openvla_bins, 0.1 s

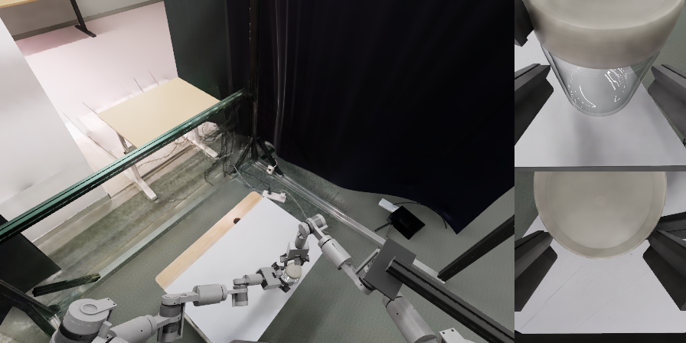R 182 471 1403, -4 67 74, -100 1 -6, 68. L 157 533 1407, 67 21 71, 42 68 -60, 74. Camera 1459, 3 -67 -74

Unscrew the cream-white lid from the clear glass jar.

128 123 122 128 128 128 105 128 128 128 128 128 128 235
